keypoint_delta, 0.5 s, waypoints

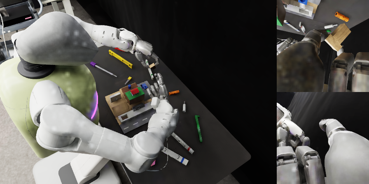R 97 778 699, -31 -67 68, 25 -74 -62, 36, tips -43 -70 201, -40 -113 200, -20 -74 103, 1 -77 96, 20 -84 87. L 83 862 854, 38 84 -38, 92 -34 17, 33, tips -46 72 200, -45 115 200, -20 74 102, 0 76 96, 18 82 86. Camera 1023, 0 80 60, 100 0 0

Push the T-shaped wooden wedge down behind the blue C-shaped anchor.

R500500500499504503501497497t500499500i500501500 L474575501433491435493456440i500500500
